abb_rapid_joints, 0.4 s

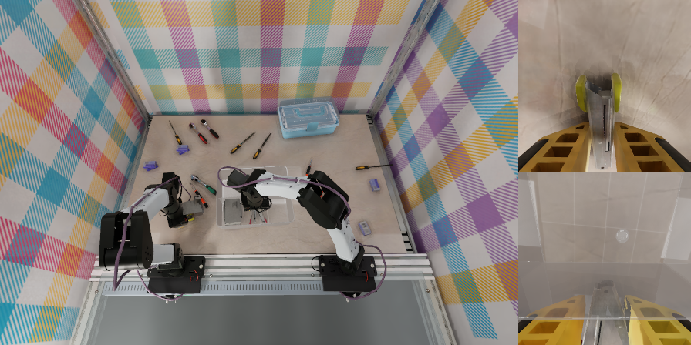R joints 58 120 84 -51 5 51, 230 24 20, 11 0 -99, 10 -100 1, 32. L joints 3 77 33 -47 0 71, 175 316 14, -2 0 -100, -93 -38 2, 17. Camera -162 6 950, 51 0 -86, 0 -100 -1
T_ROB_R: MoveAbsJ [58.4,120.2,84.5,-50.6,5.3,51.4], vmax, fine, tool0;
T_ROB_R: g_MoveTo 32.5;
T_ROB_L: MoveAbsJ [3.4,76.8,32.9,-46.7,0.0,71.0], vmax, fine, tool0;
T_ROB_L: g_MoveTo 17.1;

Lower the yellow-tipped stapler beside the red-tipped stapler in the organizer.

T_ROB_R: MoveAbsJ [58.5,110.2,84.3,-55.0,7.7,48.4], vmax, fine, tool0;
T_ROB_R: g_MoveTo 32.4;
T_ROB_L: MoveAbsJ [3.5,73.0,33.7,-52.6,0.9,71.1], vmax, fine, tool0;
T_ROB_L: g_MoveTo 3.9;
